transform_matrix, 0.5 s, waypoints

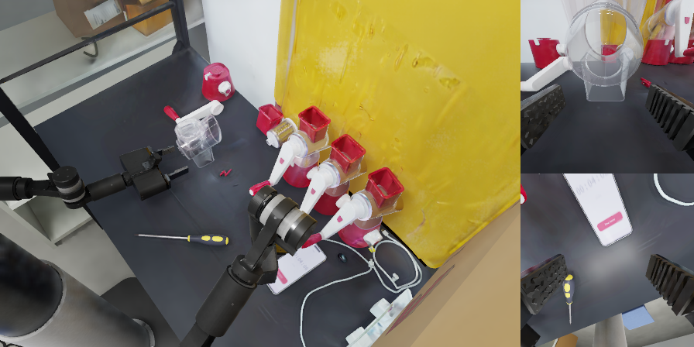R 449 -288 117, 0 -1 -100, -57 -82 1, 80. L 476 115 45, 98 -14 -16, -14 -99 -1, 80. Camera 253 -499 947, 35 40 -85, 75 -66 1
right matrix: 0.824 -0.566 0.004 0.449 -0.566 -0.824 -0.009 -0.288 0.008 0.005 -1.000 0.117; gripper: 0.080
left matrix: 0.160 -0.140 0.977 0.476 -0.030 -0.990 -0.137 0.115 0.987 -0.008 -0.163 0.045; gripper: 0.080

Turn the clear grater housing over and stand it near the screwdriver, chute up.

right matrix: 0.824 -0.566 0.004 0.449 -0.566 -0.824 -0.009 -0.288 0.009 0.005 -1.000 0.117
left matrix: 0.161 -0.127 0.979 0.525 -0.025 -0.992 -0.124 0.110 0.987 -0.005 -0.163 0.041
